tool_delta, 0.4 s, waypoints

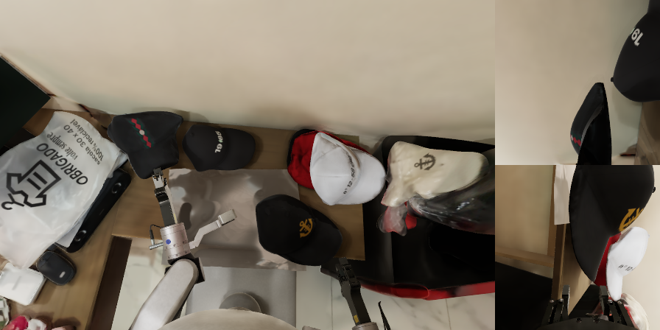R 252 774 -32, -15 35 92, -5 -93 35, 39. L -219 672 194, -29 -14 95, -10 99 11, 2. Camera 818, 1 95 30, 100 -1 0

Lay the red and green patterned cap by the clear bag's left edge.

R500500500500500500501 L447493399494552494498
